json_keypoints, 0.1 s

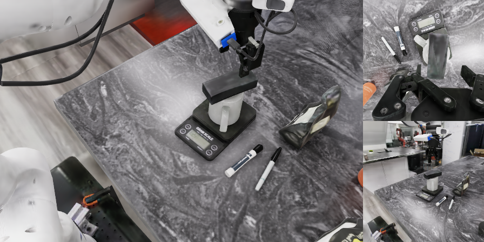R 504 -32 218, 0 -1 -100, 28 96 -1, 77. Camera 45 -351 779, 39 42 -82, 72 -69 0
{"arm": {"points": [503.1, -30.9, 337.7, 489.7, -78.8, 218.2, 517.4, 14.4, 217.2]}}

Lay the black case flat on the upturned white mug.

{"arm": {"points": [502.2, -28.3, 343.0, 488.0, -75.0, 223.1, 516.0, 17.9, 222.8]}}
